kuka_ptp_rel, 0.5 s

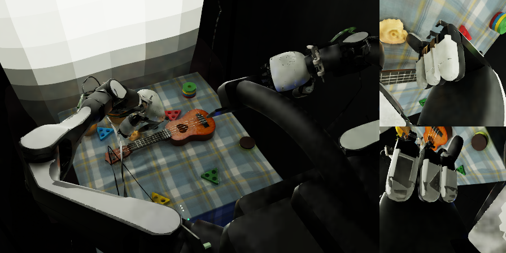R joints -29 -20 57 -87 52 -19, 374 -317 149, 1 0 -100, -44 -90 0, 55, tips 40 115 72, 44 38 85, 26 79 3, 39 82 -12, 57 74 -22. L joints 16 -85 93 138 -37 -31, 519 74 23, -5 33 -94, 27 -91 -33, 33, tips 23 -102 81, 24 -47 86, 19 -76 14, 35 -75 4, 52 -75 -7. Camera -245 248 857, 62 -29 -73, -42 -91 0

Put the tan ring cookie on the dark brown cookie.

R: GRIP(60.6)
L: PTP_REL {A1 0.86, A2 3.02, A3 0.96, A4 -5.88, A5 -3.62, A6 6.63}
L: GRIP(39.0)
